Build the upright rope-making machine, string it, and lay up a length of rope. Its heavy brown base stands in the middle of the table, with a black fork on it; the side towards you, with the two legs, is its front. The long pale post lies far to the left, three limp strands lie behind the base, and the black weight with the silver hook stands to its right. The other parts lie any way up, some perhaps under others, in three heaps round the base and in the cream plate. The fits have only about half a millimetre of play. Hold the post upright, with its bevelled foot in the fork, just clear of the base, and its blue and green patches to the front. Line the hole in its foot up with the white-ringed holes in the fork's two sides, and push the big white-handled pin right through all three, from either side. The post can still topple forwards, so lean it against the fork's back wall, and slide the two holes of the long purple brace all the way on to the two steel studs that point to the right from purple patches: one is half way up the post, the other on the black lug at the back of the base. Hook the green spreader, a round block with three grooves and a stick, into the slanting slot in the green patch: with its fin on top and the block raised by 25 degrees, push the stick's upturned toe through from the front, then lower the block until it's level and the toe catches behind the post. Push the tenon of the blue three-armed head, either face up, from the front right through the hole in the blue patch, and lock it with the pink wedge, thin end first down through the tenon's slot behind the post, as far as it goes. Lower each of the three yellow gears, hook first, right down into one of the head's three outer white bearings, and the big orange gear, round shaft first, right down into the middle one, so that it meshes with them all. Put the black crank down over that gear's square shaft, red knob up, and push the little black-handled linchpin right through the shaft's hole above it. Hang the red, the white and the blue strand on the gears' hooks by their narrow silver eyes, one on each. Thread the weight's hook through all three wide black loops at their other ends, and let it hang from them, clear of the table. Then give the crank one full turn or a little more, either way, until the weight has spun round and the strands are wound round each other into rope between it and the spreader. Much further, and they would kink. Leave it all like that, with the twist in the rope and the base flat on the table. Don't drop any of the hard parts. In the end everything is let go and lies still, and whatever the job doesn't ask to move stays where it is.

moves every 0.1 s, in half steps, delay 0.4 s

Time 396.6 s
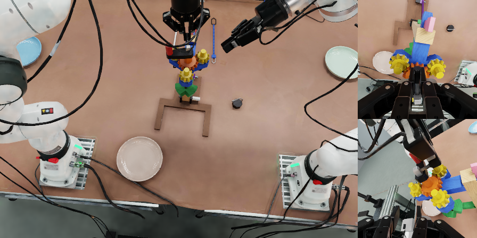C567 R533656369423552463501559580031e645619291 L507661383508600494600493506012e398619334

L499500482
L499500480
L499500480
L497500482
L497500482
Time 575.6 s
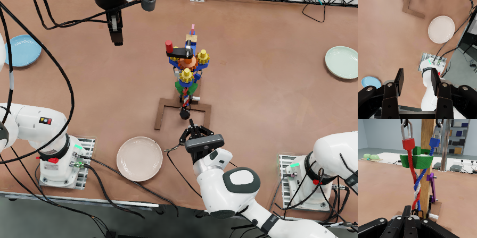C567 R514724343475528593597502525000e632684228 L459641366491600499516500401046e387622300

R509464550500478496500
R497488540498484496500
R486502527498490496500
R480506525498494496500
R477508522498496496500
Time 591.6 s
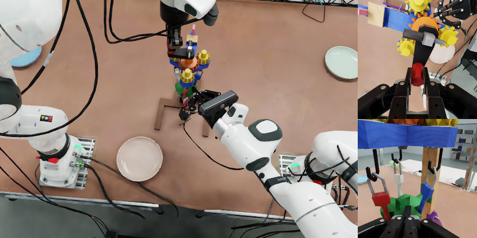C567 R514710367452525584587500550001e617671234 L494659373492600498517500401021e397619325

L502504470
L500504472
L500504474
L500504474
L500504474
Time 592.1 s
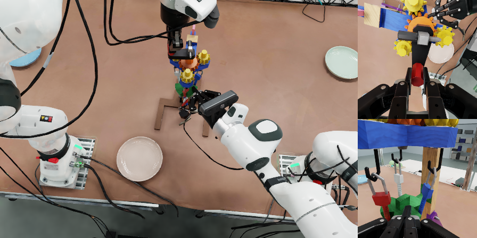C567 R514710367452525584587500550001e617671234 L495659371492600499516500401020e397619324

L501504478
L499504484
L497504490
L498504494
L498504498
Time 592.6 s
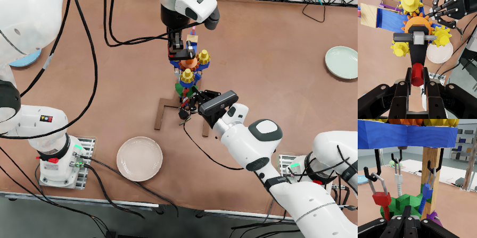C567 R514710367452525584587500550001e617671234 L495659369492600498515499401020e397619323

hold
hold
hold
hold
hold
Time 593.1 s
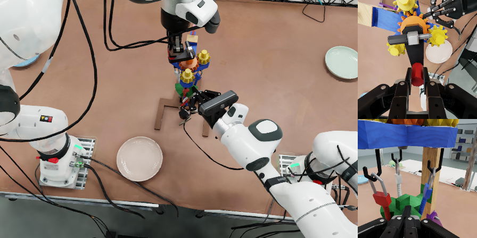C567 R514710367452525584587500550001e617671234 L495659368492600499516500401020e397619322

hold
hold
hold
hold
hold
hold
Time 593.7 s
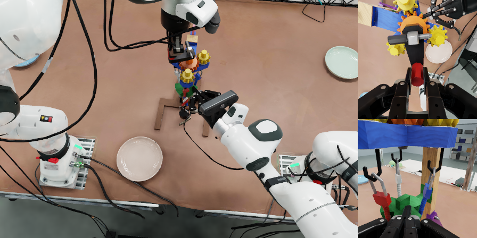C567 R514710367452525584587500550001e617671234 L495659368492600499517500401020e397619321

hold
R500492498
R504484494
R509478483
R514472473
R519466457
R524462444
R524472436502498504500
R526482432504500506500
R518508439507502508500
R508526445511504509500
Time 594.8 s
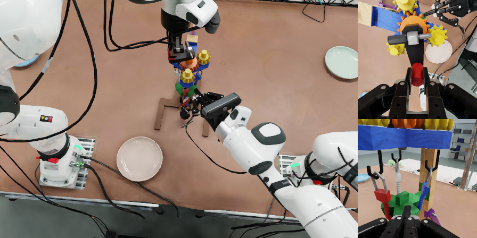C567 R517709362453526584587499549001e625671232 L495659368492600499517500401020e397619321

R499526460511504511500
R496534464513504511540
R492538464513506513540
R490536465511504511540
R485542455511504511540
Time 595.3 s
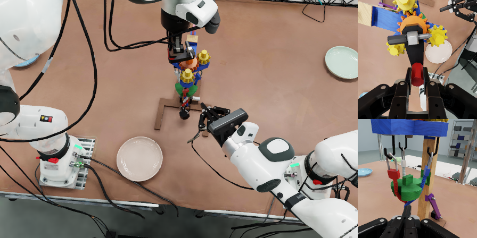C567 R522716350454528584588498548001e640675230 L495659367492600499517500401020e397619321

R483548449511504511540
R481546449511502511531
R479546449509502511518
R479540453509502511505
R477536457507502512500
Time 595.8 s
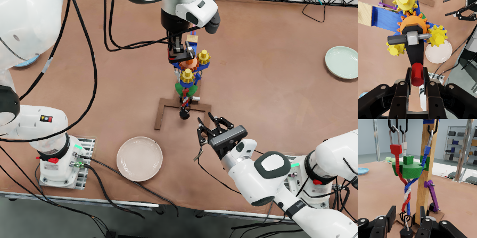C567 R525727344457523588590497545055e646686227 L495659367492600499517500401020e397619321

R475530462507500510500
R476520467505498510500
R476516473505498508500
R478512475503498508500e496518498
R478512475503500508500e494512498
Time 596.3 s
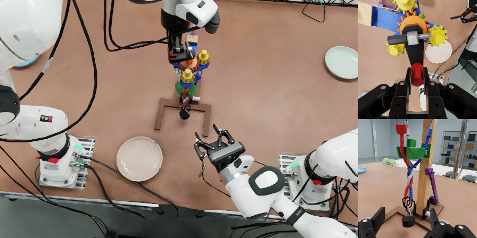C567 R526737338459518589591497542074e651694227 L495659367492600499517500401020e397619321

R478510475503498508500
R476510473502498506500
R476510475504498506500
R478508475504498506500
R477504479504496506500
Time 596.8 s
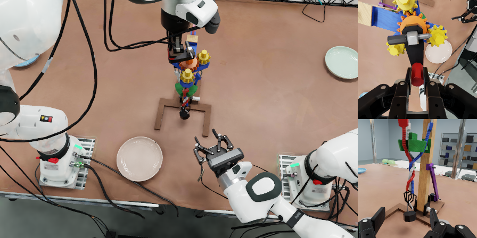C567 R526742335460516590591498541074e652698227 L495659367492600499517500401020e397619321

R477496481504496506500e492504499
R477492485504496504500e492502499
R477490485504496504500
R477492485502496504500
R477492485502496504500
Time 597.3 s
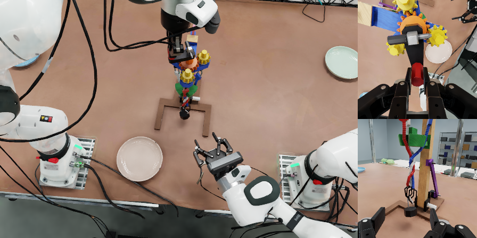C567 R526745334461516591592499540074e652698227 L495659367492600499517500401020e397619321

R479492487
R483492491
R488492499
R494496502
R496498504
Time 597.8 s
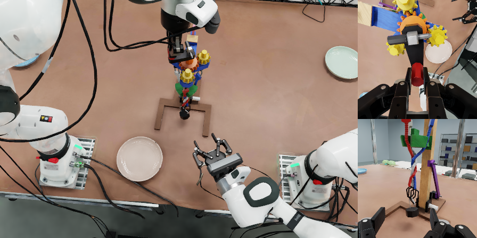C567 R524745332459515590591499541074e652698227 L495659367492600499517500401020e397619321

R498502504
hold
hold
hold
L500502504
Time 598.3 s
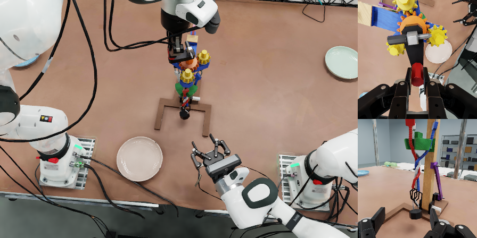C567 R523744332459514590591500541074e651699226 L495659367492600499517500401020e397619321

L500502504
L500502504498500500514
L500502504
L500502504
L498500506500500500495
L501494508502500500489
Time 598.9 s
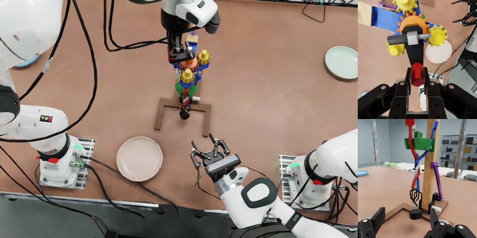C567 R523744332459514590591500541074e651699226 L495659367492600499517500401020e397619321

L503490508502500498490
L501490508
L501490508
L501490508
L500490506
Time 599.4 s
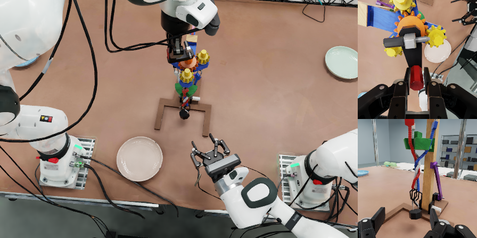C567 R523744332459514590591500541074e651699226 L495660367491600497517499401024e397619321

L498494504
L498498504
L496500504
L496500502500500502505
L496500502500502502505
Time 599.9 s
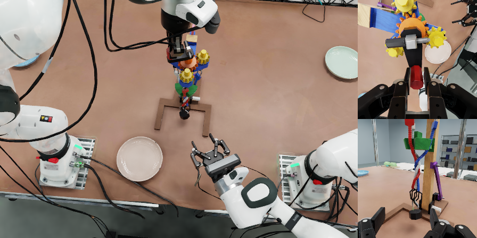C567 R523744332459514590591500541074e651699226 L495659367492600498517499401023e396619322

L498500502500502502505
L498500502
L498500502
L498500500
hold
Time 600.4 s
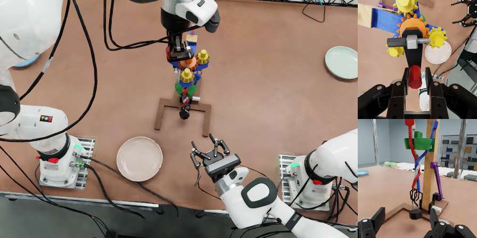C567 R522744332459514590591500541074e651699226 L495659368492600498517499402028e396619322

hold
hold
hold
L502502500498500500505
L502502500500500500505
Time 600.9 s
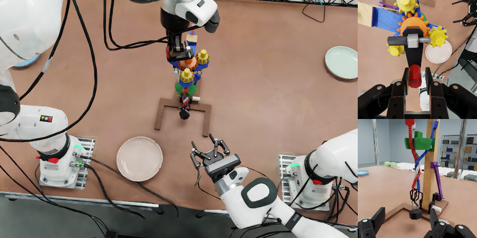C567 R523744332459514590591500541074e651699226 L495659368491600499517500401028e397619322

hold
hold
hold
hold
hold
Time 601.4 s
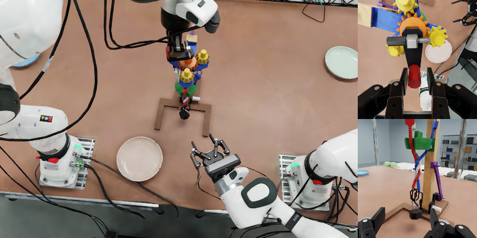C567 R523744332459514590591500541074e651699226 L495659368491600498517500401033e397619322

hold
hold
hold
L500500500500500500506
L500500500500500500506
L500500500500500500506
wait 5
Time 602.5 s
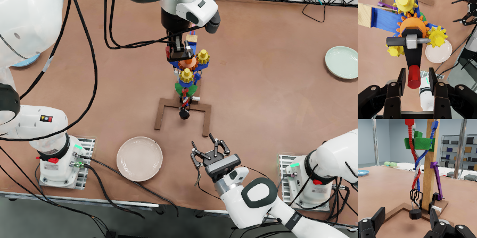C567 R523744332459514590591500541074e651699226 L495659368491600498516500401039e397619322

hold
hold
L500500500500500500507
L500500500500500500507
L500500500500500500506
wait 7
L500500500500500500508
L500500500500500500508
L500500500500500500507
hold
hold
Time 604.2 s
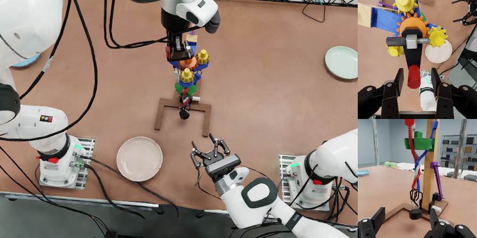C567 R523744332459514590591500541074e651699226 L495659368491600498516500401047e397619322

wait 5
L500486500
L500472500
L500458500
L500452498
L494434498
L490420501494498500500
L462432502494498498500
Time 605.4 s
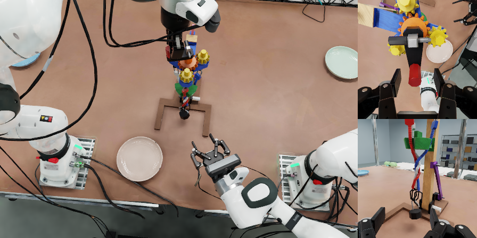C567 R523744332459514590591500541074e651698226 L495656368491600500516502401055e397619324

L438452504492498499500
L428474507494498498500
L412486502
L403494494
L405500490
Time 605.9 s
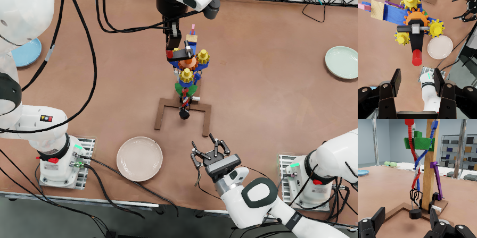C567 R523744332459514590591500541074e651698226 L491646369491600500517502401055e397619327

L405504488
L413508486
L423510485
L435512486
L455512485496504496500
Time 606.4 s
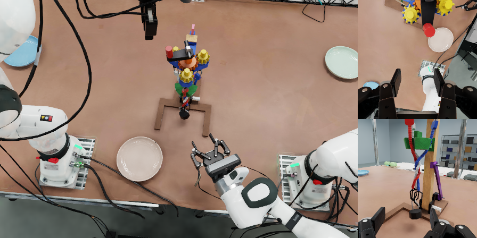C567 R523744332459514590591500541074e651698226 L475641373490599499518500402055e394619317

L465512482496504494500
L469512482496504494500
L471510482496504494500
L471510482496504494500
L473508480496504494500
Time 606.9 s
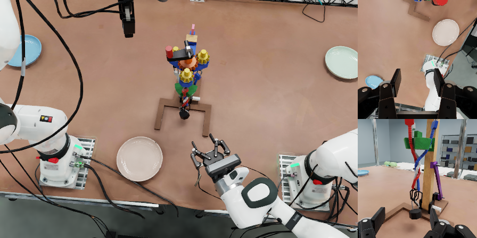C567 R523744332459514590591500541074e651698226 L464640374489599500518502402055e391620308

L475508480496504494500
L475508480496504494500
L479508479496504494500
L485510479496504494500
L489510479496504494500
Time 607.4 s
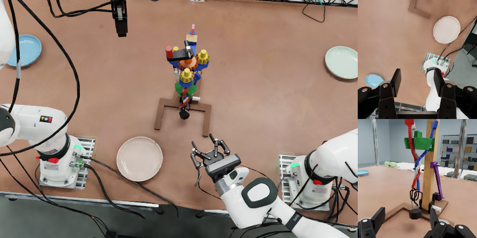C567 R523744332459514590591500541074e651698226 L460640374489599500518502402055e390621305

L493510480496504494500
L495510480496504494500
L495508480496504494500
L495508482498504494500
L495506488
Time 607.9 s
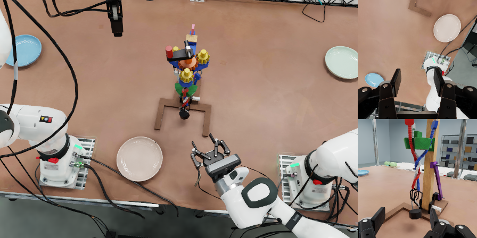C567 R523744332459514590591500541074e651698226 L458640374488599500518502402055e389621304

L498504494
hold
L506500504
L508500507
L507500508
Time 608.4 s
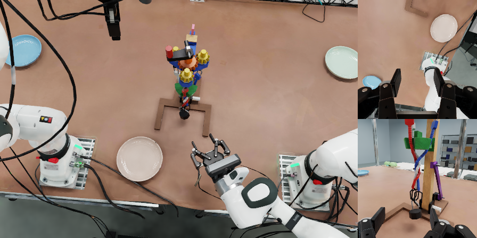C567 R523744332459514590591500541074e651698226 L457641371491600498516499401055e388622301

L504498506
L504498504
L504498502
L504498502
L504498502
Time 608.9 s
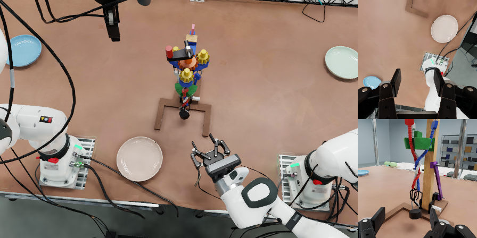C567 R523744332459514590591500541074e651698226 L457642371491600499516500401055e388622300

L504498502
L504498502
L504498502
L504498502
L504496502
L502496500
L502496500
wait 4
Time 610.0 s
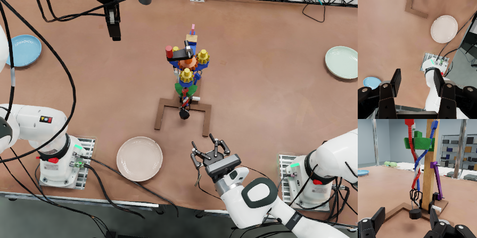C567 R523744332459514590591500541074e651698226 L458642372492600498516500401055e388622301

hold
hold
hold
hold
hold
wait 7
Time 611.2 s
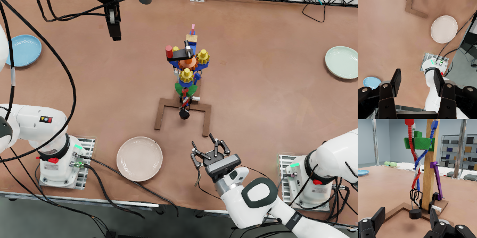C567 R523744332459514590591500541074e651698226 L458642371491600498516500401055e388622301

hold
hold
hold
hold
hold
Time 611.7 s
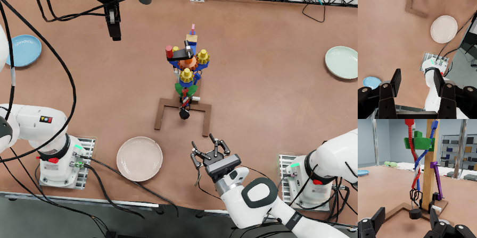C567 R523744332459514590591500541073e651698226 L458642371491600498516500401055e388622301

hold
hold
hold
hold
hold
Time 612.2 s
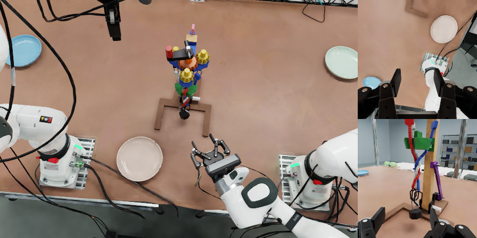C567 R523744332459514590591500541073e651698226 L458642371491600498516500401055e388622301

done
